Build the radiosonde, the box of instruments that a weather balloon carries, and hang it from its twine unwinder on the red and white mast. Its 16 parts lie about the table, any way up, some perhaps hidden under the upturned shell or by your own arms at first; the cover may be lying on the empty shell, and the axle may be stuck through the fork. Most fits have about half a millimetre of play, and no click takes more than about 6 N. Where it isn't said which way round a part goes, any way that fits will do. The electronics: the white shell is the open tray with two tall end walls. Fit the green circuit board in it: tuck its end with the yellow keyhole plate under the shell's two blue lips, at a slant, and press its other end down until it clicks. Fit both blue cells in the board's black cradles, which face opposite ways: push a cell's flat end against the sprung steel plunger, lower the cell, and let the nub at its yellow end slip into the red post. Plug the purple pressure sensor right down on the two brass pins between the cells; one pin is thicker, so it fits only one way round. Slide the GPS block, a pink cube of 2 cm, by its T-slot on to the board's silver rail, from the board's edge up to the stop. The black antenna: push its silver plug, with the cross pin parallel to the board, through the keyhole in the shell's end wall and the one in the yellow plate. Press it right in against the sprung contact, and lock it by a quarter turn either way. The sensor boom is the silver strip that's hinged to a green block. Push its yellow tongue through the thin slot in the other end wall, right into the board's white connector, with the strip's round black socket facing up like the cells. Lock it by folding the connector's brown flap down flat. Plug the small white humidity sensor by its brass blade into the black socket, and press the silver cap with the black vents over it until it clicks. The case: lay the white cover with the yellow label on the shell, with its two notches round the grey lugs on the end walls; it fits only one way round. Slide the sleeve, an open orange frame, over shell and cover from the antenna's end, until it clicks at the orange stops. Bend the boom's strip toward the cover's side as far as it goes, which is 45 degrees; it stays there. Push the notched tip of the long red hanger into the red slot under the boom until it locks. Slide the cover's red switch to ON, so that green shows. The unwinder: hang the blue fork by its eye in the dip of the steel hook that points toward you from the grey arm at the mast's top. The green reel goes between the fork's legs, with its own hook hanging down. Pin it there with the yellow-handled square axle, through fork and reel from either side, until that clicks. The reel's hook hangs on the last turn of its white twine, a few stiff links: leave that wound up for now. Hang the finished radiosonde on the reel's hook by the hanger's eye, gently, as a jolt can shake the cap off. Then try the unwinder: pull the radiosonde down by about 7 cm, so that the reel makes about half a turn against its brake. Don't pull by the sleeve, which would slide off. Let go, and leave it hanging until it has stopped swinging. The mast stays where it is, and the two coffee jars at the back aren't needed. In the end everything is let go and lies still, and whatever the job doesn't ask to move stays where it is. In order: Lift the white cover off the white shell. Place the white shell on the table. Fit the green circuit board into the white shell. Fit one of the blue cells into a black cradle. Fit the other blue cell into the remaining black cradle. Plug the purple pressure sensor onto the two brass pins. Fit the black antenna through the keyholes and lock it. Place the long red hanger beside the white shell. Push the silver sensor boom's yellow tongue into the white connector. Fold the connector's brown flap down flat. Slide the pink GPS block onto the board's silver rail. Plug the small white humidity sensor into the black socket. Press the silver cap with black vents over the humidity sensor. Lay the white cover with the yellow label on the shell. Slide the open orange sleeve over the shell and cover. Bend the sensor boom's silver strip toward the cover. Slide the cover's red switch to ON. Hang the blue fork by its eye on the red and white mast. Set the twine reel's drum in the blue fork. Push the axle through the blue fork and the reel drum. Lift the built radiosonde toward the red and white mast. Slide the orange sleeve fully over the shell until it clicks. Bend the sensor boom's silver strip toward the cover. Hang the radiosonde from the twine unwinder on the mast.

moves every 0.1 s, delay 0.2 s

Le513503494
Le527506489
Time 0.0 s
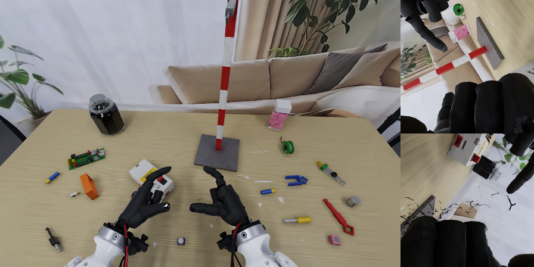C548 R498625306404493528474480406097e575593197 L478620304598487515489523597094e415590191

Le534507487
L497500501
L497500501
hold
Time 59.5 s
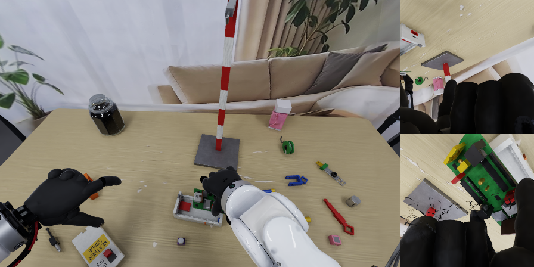C548 R509625304469595493504494400055e569596209 L439605296541591509525479595070e370518216

R476507504498507502490
R480506503498505502490
R487503503499503501490
R494505502
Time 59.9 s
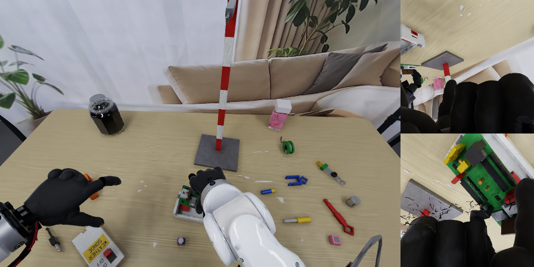C548 R500628306465593494494491401055e560598211 L439605296541591509525479595070e370518216

R497508501
R498508501
R498508500
R498507500
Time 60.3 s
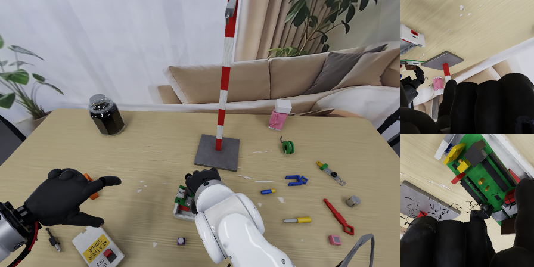C548 R498630307464593494492491401055e557598212 L439605296541591509525479595070e370518216

R498508500
R498508500
R499505500
R498501500
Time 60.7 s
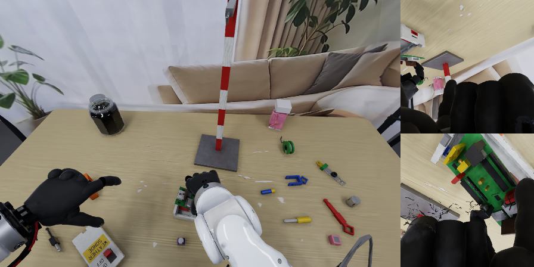C548 R498633307464593494492491401055e557598212 L439605296541591509525479595070e370518216

R498500500
hold
hold
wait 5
R501502499
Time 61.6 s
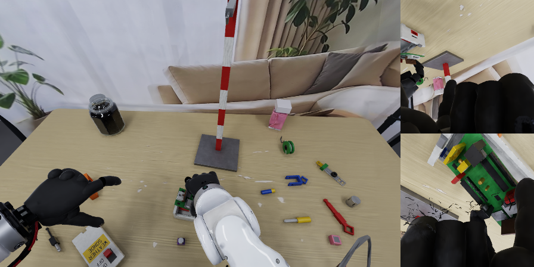C548 R498634307464593494492490401055e557598211 L439605296541591509525479595070e370518216

R502505498500501501490
R502506497
R502506498
R502505500
R502505501
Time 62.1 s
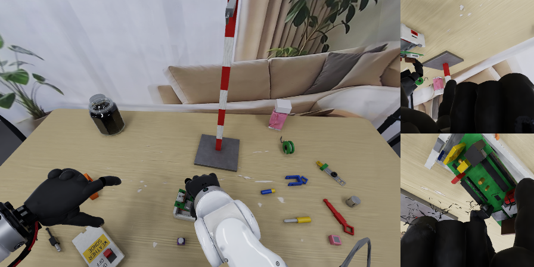C548 R497635306463593494491491401055e557598210 L439605296541591509525479595070e370518216

R503504502
R503502503
R503500503501500499490
R502500502505500499490
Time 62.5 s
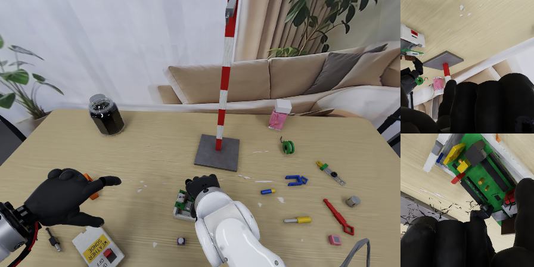C548 R498637306463593494491490401055e557598210 L439605296541591509525479595070e370518216

R502501500507500498490
R501503496506500498490
R500502496506500499490
R501502496505500497490
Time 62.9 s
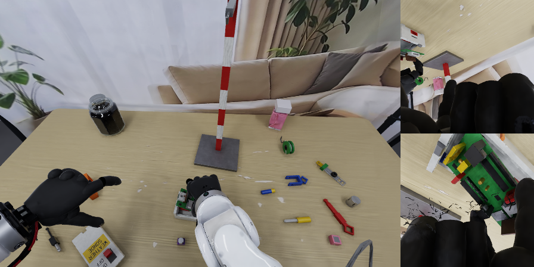C548 R498637307465594501491497400055e558598209 L439605296541591509525479595070e370518216

R501503496503500496490
R501504497500499495490
R502505496499499494490
R501502498499500496490
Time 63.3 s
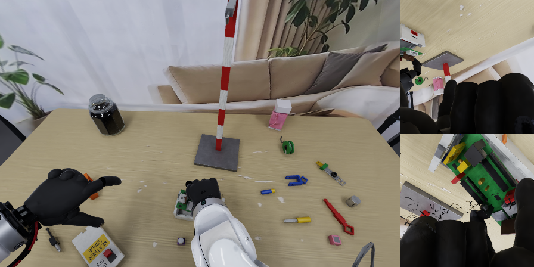C548 R499638306469595507491504401055e559598207 L439605296541591509525479595070e370518216

hold
hold
hold
hold
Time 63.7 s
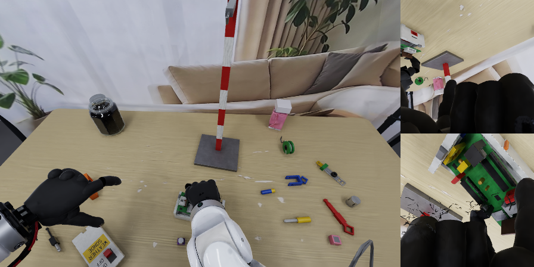C548 R499639305473596506491503400055e558598207 L439605296541591509525479595070e370518216

R502501501500501498490
R503503500500501497490
R501504500499501494490
R499505500498500491490
R496505501497500490490
R496506501497500490490
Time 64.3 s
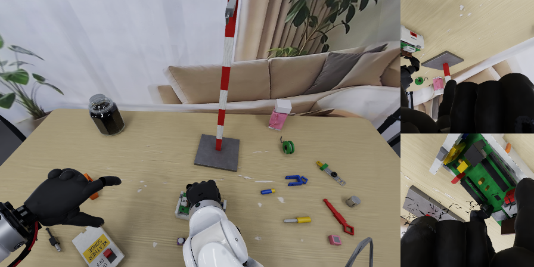C548 R500640305480598505490503401055e557598209 L439605296541591509525479595070e370518216

R496506501498499491490
R497506500498499491490
R497506500498500491490
R496505500498500491490
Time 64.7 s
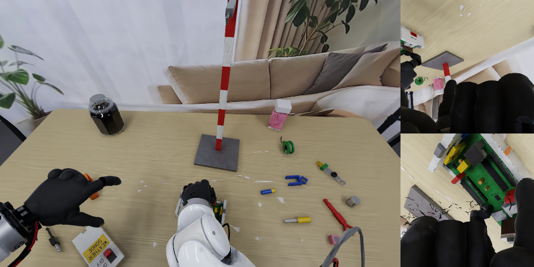C548 R499642306494600502490501400055e552598213 L439605296541591509525479595070e370518216

R497505500498499492490
R497506500498499493490
R499506499498500496490
R500505497
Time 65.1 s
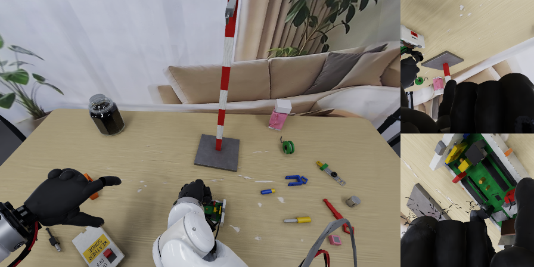C548 R498643306506600500490501400054e549598217 L439605296541591509525479595070e370518216

R500500500500500500490
hold
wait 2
R500500499500500500514 L493489509
R501500499500500500510 L487479518
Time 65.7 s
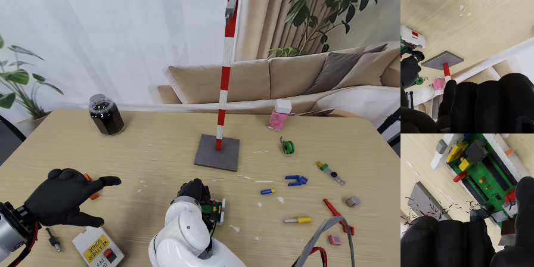C548 R498643307507600500490501400054e547598218 L439605296541591509525479595070e370518216

R501500499500500500509 L484472524
L490482515
R501500499500500500515 L488483514
R501499499500500500515 L484479515
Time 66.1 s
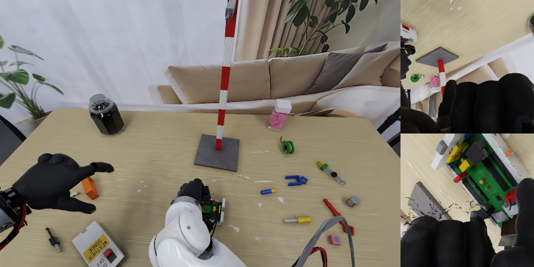C548 R498643307507600500490501400056e547598218 L434598302541591509525479595070e371512216

R501499500500500500508 L480472520
L488481513
R503499500 L486482511
R504499500 L481479511
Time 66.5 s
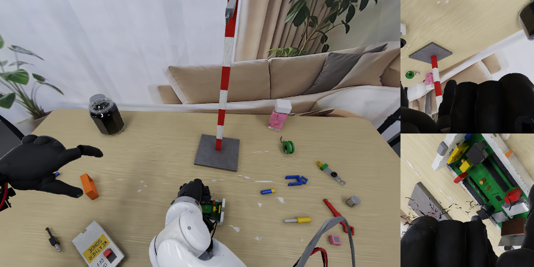C548 R498643307507600500490501400070e548598218 L428590308541591509525479595070e372506215

R504499500 L475473514
R503500500 L485483509e505486500
R502496500 L483484505e506484499
R502492500 L477482502
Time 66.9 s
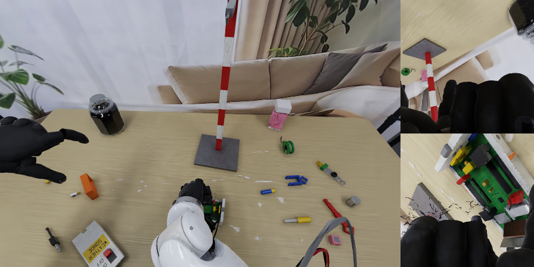C548 R499643307508600500490501400070e549598217 L421582312541591509525479595070e374501213

R501490500 L471479503
R501493500 L480486502
R501492501 L484491497
R501491501 L485493494
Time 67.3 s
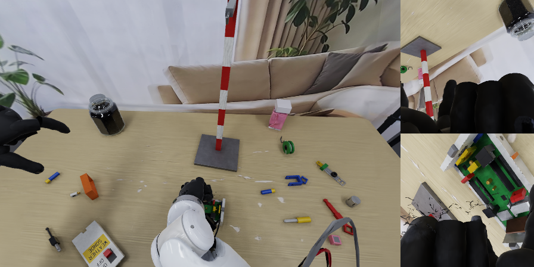C548 R499640306507600500490501400070e549598217 L413575313541591509525479594070e377495212

R500490501 L485493494
R500491501 L488495494
R500492502 L490496495
R499493502 L492497496
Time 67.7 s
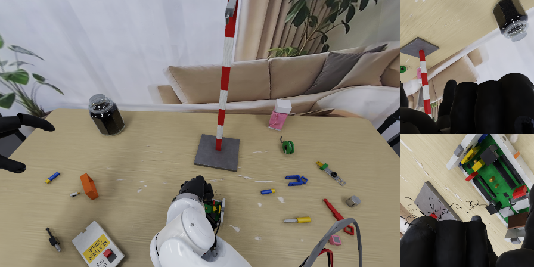C548 R500638306508600500490500400070e549598217 L407572311541591510525479594070e378491211

R499494502 L493497497
R499494502 L494497497
R500494502 L493497497
R500494502 L494498497
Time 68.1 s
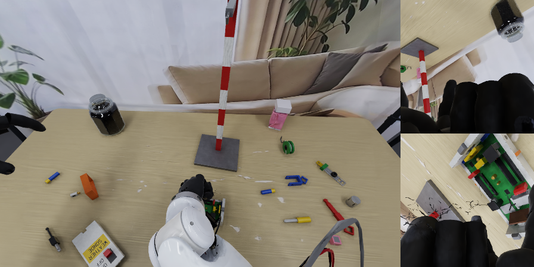C548 R499636306508600500490500400070e549598218 L404571310541591510525479595070e379490209

R500496502 L496499498
R500497502
R500498502
R500498502
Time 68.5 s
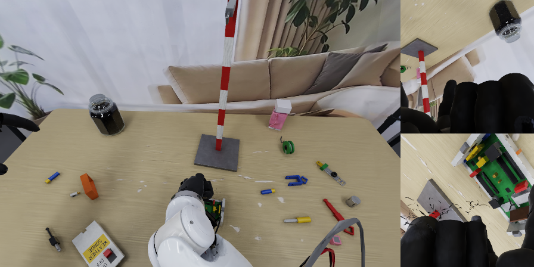C548 R499635306508600500490500400070e549598218 L402570309541591510525479595070e380489209

R500498502
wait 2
L503501500499501500500e499501501
L511503502498503499500e497506503
L522506504498505498500e493513506
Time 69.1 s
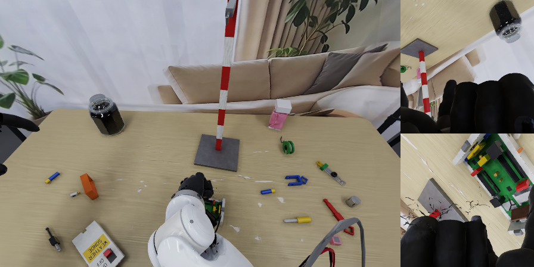C548 R499634306507600500490501400070e548598218 L402570309541591509525479595070e379489209

L533509505497508496500e489520508
L542509506496510495500e487526510
L547507507497511495500e486532510
L549503506498512495500e486538510
